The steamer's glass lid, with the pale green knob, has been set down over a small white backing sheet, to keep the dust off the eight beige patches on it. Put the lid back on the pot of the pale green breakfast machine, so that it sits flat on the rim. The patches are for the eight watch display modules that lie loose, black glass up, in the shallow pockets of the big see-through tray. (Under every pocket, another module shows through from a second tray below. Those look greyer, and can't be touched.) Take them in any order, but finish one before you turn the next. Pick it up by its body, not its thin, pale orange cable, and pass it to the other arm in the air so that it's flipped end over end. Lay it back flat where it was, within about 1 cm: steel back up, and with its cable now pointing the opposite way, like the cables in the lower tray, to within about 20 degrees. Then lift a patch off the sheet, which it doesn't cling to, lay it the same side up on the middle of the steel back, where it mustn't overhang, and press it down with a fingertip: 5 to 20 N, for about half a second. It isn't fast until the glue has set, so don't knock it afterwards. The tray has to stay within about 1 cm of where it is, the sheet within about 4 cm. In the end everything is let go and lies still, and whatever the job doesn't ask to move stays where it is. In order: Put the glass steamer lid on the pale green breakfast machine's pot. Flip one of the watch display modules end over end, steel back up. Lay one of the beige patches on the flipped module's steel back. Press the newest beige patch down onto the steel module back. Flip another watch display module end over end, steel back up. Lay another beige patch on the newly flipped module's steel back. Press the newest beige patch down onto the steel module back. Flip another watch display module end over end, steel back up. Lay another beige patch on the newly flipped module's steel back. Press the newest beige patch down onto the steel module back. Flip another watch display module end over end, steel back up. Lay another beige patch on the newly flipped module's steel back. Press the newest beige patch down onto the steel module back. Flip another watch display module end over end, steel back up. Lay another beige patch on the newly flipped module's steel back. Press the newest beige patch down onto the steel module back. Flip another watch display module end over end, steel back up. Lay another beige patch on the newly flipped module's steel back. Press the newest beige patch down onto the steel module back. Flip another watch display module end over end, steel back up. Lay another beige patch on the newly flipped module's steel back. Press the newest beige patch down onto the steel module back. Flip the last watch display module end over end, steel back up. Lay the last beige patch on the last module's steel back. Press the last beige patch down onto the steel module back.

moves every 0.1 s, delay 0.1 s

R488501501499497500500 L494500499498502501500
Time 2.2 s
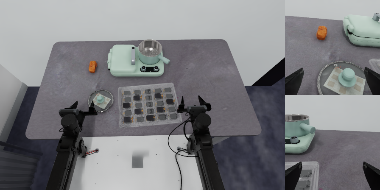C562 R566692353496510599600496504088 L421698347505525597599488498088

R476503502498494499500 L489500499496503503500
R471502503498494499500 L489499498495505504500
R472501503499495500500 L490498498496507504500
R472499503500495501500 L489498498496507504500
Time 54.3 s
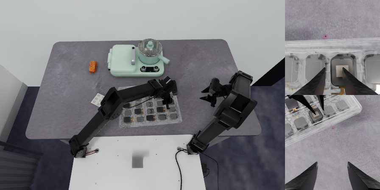C562 R586702359443579523537500593043 L546725365548586515511511401024

L496510497499500503500
L499495499500499501500
L501480501502499499500
L501474500
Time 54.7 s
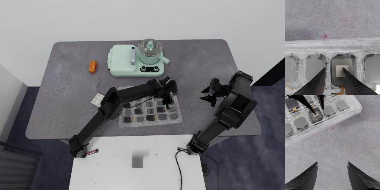C562 R586702359443579523537500593043 L545725365548586515511511401024

L502469500
L491480493499499501500
L479494485497499503500
L474502481496499503500
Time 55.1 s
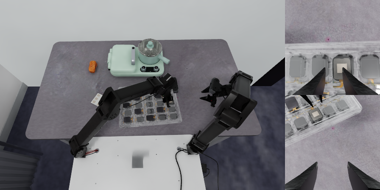C562 R586702359443579523537500593043 L542718362547587515511511401024

L476501483496499502500
L479498484497499501500
L478498484497499501500
L479498484496499501500
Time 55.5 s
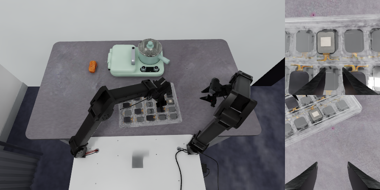C562 R586702359443579523537500593043 L532720355543590511511506401024

L483498487497499500500
L486498490498499500500
L493497495
L494496495499499500500
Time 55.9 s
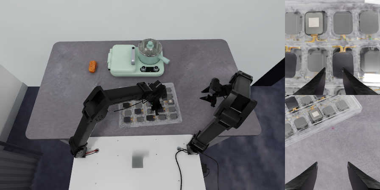C562 R586702359443579523537500593043 L526721351541591508511503401024

L493496495
L493497495498499500500
L495497495
L494497495
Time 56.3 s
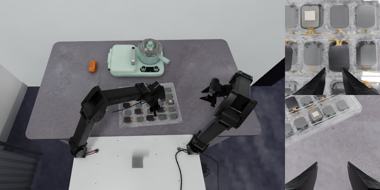C562 R586702359443579523537500593043 L524721349540591506512502401024

L494496495499499500500
L495496496
L497496497
L499496498
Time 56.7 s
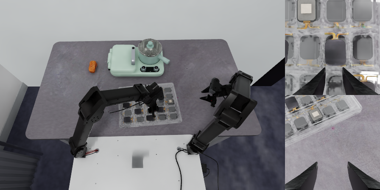C562 R586702359443579523537500593043 L522722347540592506512501401024

L500496499
L501496500
L501495500
L501496500
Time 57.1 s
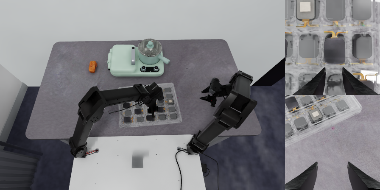C562 R586702359443579523537500593043 L521722347540592506512501401024

L501496500
L501498500
hold
hold
L506503500499500500519
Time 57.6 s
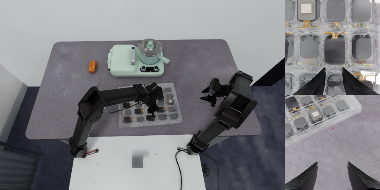C562 R586702359443579523537500593043 L522721347540591506513501401024

L511507500499500500519
L512511499499500500511
L509511498
L507507499
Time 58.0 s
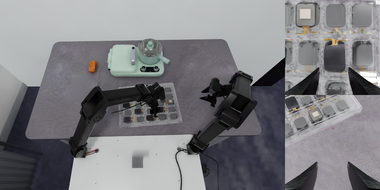C562 R586702359443579523537500593043 L525722347541591505513500401042

L505506500
L503509500
L502511500
L502511499
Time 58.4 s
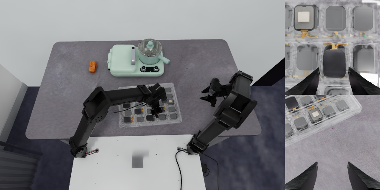C562 R586702359443579523537500593043 L527724348541591506513500401042

L502511499
L501509499
L500507499
L500505499
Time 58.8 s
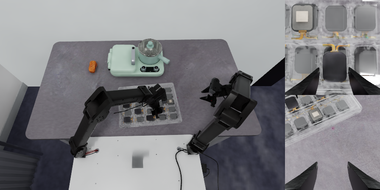C562 R586702359443579523537500593043 L527726348541591505513500401042

L500505499
L499505499
L499505499
L499504499
L499502499
hold
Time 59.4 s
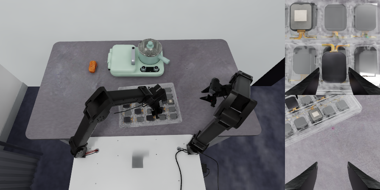C562 R586702359443579523537500593043 L527727347541591505513500401042

hold
hold
hold
R500500500500500500512 L500500501501499500485
R500500500500500500512 L500500501501499500485
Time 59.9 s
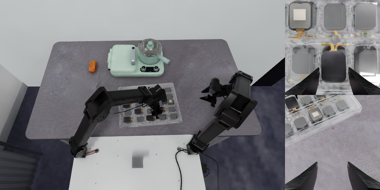C562 R586702359443579523537500593045 L527727347541591505513500401039

R500500500500500500507 L500500501500500500491
L499500501500500501494
L499500500500500501494
L499500500500500500494
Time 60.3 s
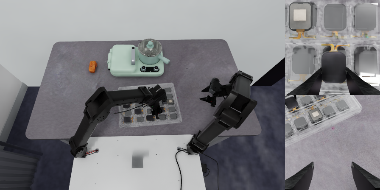C562 R586702359443579523537500593054 L527727347541591506513500401034

R488498501496503505500 L501496500500500500504
R476496501492506509500 L502493500
R468495501490507513500 L500483500495496495500
R467495500489508514500 L498476500491491490500
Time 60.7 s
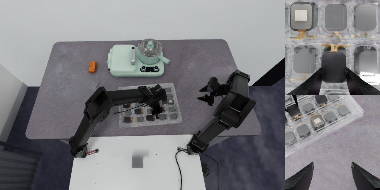C562 R579701359438576520541510591054 L527725347541591505515499401034

R467494501489509514500 L493475502487488486500
R467494501488509514500 L492479504487488485500
R467494501489509513500 L491483504487488484500
R468494501489508513500 L491483504487488484500
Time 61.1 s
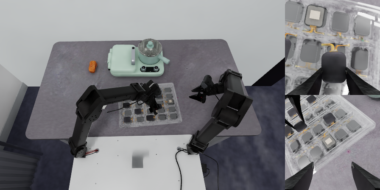C562 R568699359429568516546528584054 L523719348553585501527484405034

R469494502490508513500 L492481504487488484500
R469494502490509513500 L492481505488488484500
R469494503490509513500 L492481505488489484500
R469494504490508513500 L492481505488489484500
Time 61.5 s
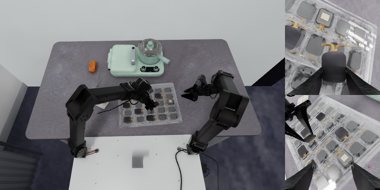C562 R555697359419557515548549573054 L518714350569572499539462416034

R469494503490508513500 L491480505488488484500
R469493503490508513500 L491480505488488483500
R469493504490509513500 L491480506488489483500
R469494505490509513500 L490479507488489484500
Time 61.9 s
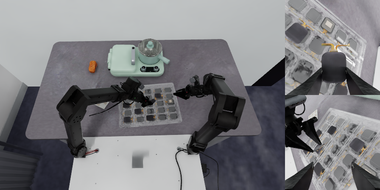C562 R543695359412545516545567560054 L513709352581558501542442430034

R470493505490509513500 L490479506488489484500
R470493506491508513500 L490479505488488484500
R470492506491508513500 L490479506488488484500
R470491507491508513500 L489478507489489484500
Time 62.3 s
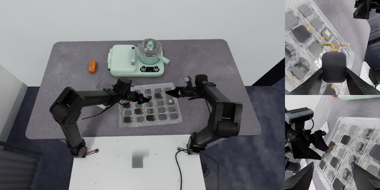C562 R531694359408534519539581544054 L508704354590544507541425448034

R470490508491509513500 L489478507489489484500
R470490508491509513500 L488479506489488484500
R471489509492510512500 L488479506489488484500
R471488510492511512500 L488478507489488484500
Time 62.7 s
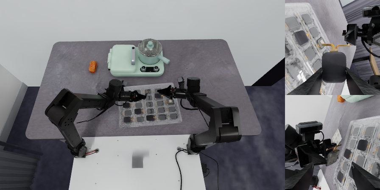C562 R519692359405522523528592528054 L503699356594529517533412466034

R472488510492511513500 L487478507489488484500
R472488509492511514500 L486478508489488484500
R472488508493511514500 L486478508490488484500
R472487508493511514500 L486478508490487484500
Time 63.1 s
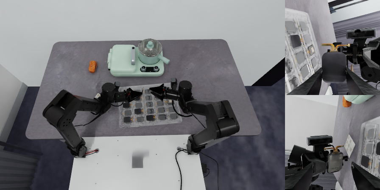C562 R507691360406512531516598511054 L498694358595515528520403484034

R476487507494510513500 L487480507491488486500
R480488506495509511500 L488482506492490488500
R489491505498507507500 L493488504496494492500
R493492504499506506500 L495490503497495494500
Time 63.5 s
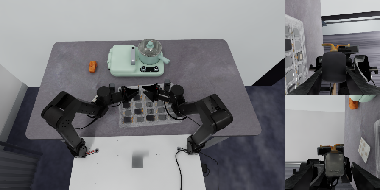C562 R499689361407505537505600500054 L494690360592506538507400497034

R492492504499505506500 L494491503497495494500
R491493504500504505500 L495492502498496495500
R491493505502503503500 L496492501499497496500
R493493505503503502500 L498493500500499497500
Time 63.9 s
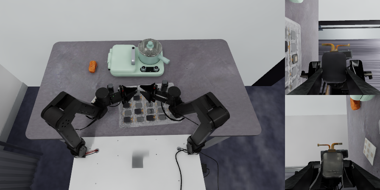C562 R495688361408503539501600496054 L493689360591503542503400501034

R493493505503502501500 L499494500
R495494504503502501500 L499495500
R495495504503502501500 L499496500
R494496504503502501500 L499496500
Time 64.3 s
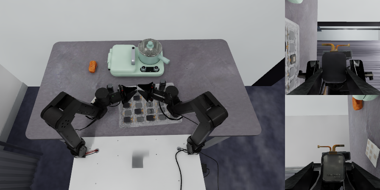C562 R492688362408502540501600497054 L492688360590502543501400502034

R495495504503502501500 L499497500
R498495503503502501500 L499498500
R500495503503502501500
R500496503503502501500
